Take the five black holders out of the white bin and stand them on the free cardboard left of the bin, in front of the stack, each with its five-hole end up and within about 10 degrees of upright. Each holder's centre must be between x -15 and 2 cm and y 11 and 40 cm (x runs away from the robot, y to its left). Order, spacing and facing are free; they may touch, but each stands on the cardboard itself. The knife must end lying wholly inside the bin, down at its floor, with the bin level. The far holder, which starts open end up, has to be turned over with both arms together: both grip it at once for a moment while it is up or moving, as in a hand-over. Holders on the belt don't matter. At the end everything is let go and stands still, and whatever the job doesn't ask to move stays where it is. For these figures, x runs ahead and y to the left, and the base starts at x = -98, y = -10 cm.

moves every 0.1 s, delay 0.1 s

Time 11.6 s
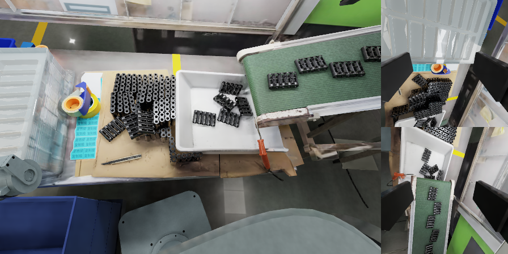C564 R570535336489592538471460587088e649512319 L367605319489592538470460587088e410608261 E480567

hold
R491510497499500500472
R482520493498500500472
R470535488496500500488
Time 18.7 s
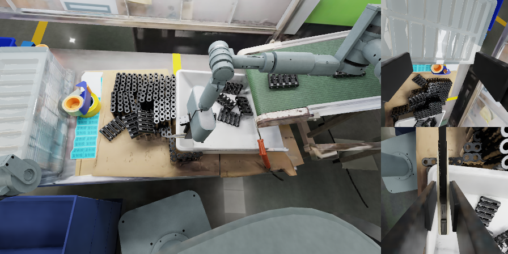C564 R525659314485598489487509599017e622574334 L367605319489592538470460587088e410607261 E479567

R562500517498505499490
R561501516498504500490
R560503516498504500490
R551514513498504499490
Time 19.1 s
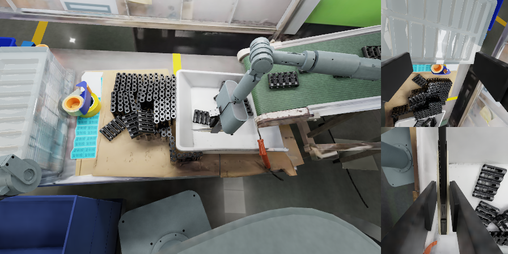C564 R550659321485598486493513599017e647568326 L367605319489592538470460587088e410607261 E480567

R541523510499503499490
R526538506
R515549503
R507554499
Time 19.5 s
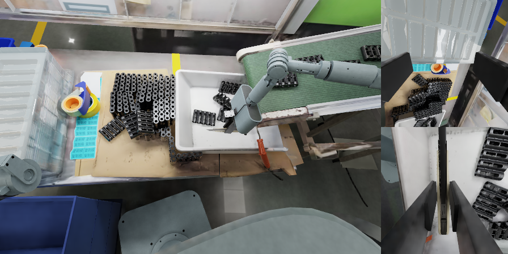C564 R564669324485598486496514599017e658568319 L367605319489592538470460587088e410607261 E480567

R503556498
R501544497
R500531497
R500519499
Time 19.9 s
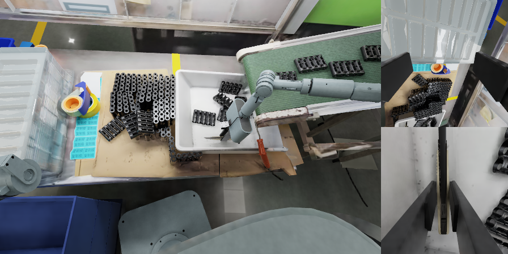C564 R566691324485598485496514599017e655577318 L367605319489592538470460587088e410607261 E479567

R500512499
R500505500
hold
hold
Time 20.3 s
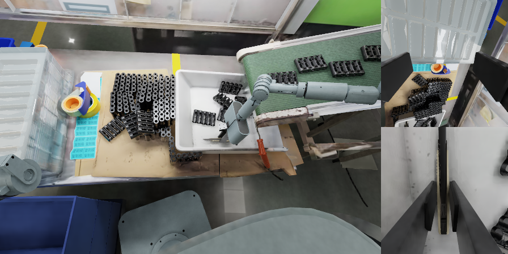C564 R565695324485598485496514599017e654580318 L367605319489592538470460587088e410607261 E479567

hold
R500500500499501500523
R500500500499501500523
R500500500500500500512
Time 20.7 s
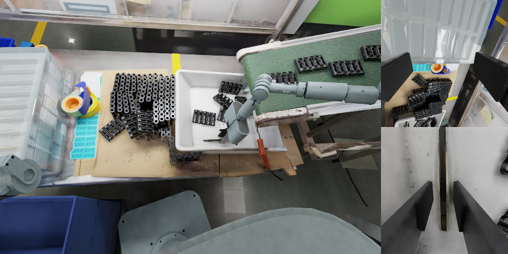C564 R566695324485598485497515599034e654580318 L367605319489592538470460587088e410607261 E479567

hold
hold
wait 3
R500490500
R500480500
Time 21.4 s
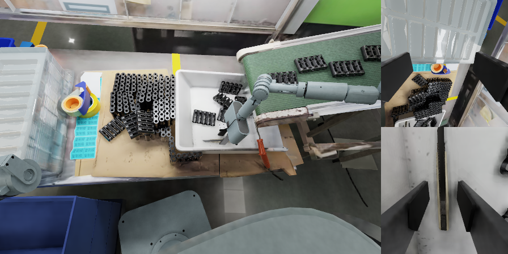C564 R566695324485598485497515599040e654580318 L367605319489592538470460587088e410607261 E479567

R497467506501501500540
R495458510501502499540
R487468526504504496531
R480482540506506493510
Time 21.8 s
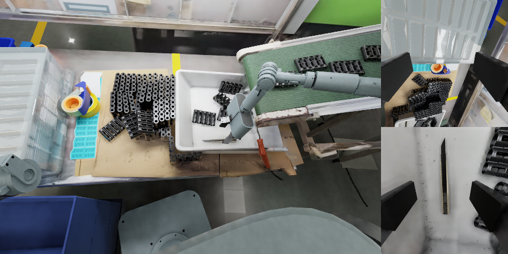C564 R564682327487598486499514599081e653574320 L367605319489592538470460587088e410607261 E479567

R475490547506507492500
R473493550506508492500
R478495538505506494500
R484497526503504496500
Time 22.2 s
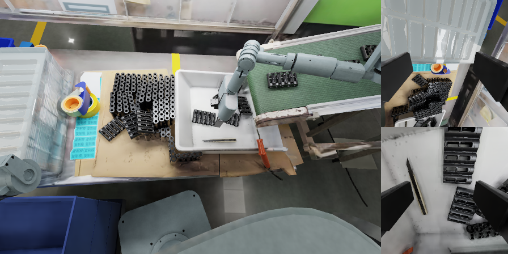C564 R556678346498600495511505599087e639574329 L367605319489592538470460587088e410607261 E479567

R492499513501502498500
R497499503
hold
hold
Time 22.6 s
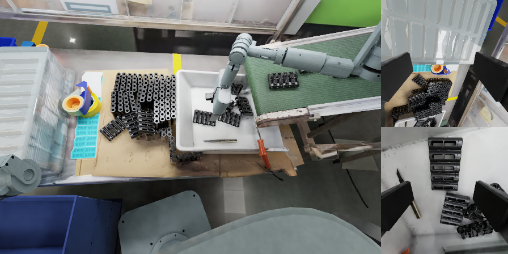C564 R553677351500600497514503599087e633575331 L367605319489592538470460587088e410607261 E479567

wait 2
R498513501501501499500
R495527501
R494536500501501499500
R495538500502501499500
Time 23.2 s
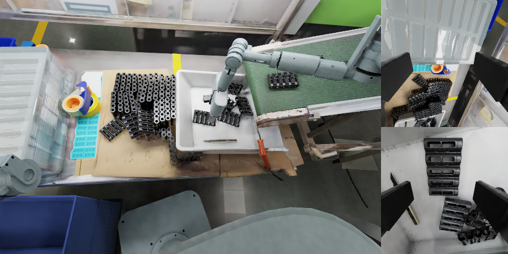C564 R551684352501600499515501599087e631578331 L367605319489592538470460587088e410607261 E479567

R498530498
R500522498
R500515500
R500511499
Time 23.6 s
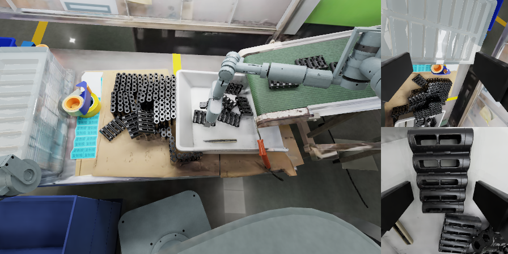C564 R551695352502600500516500599087e627583330 L367605319489592538470460587088e410607261 E479567

R500506499500500500463
R500502500500500500463
R500500500500500500480
R500500500500500500486
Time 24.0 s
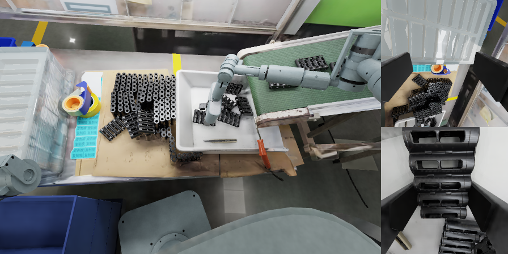C564 R551697352502600500516500599065e627585330 L367605319489592538470460587088e410607261 E479567

R500500500500500500487
R500500500500500500487
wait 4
R500486500 L512501502502507499464
R500473500 L525503503503513499464
R499454501 L544505505505522498480e502516488
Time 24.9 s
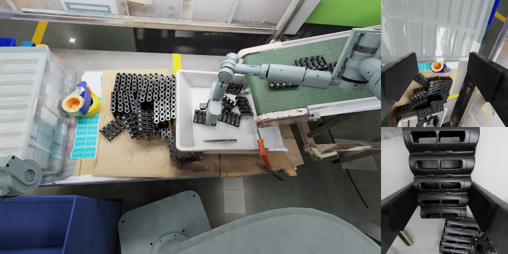C564 R551694351502600500515500599065e628583330 L370605320492591541475459588064e410608260 E479567

R499440501 L558506506507530497495e501519484
R492437501503494503490 L560508505507532498500
R487440500506488505490 L561508506507531498500
R478446497510478508490 L562507506507531497500e504515486
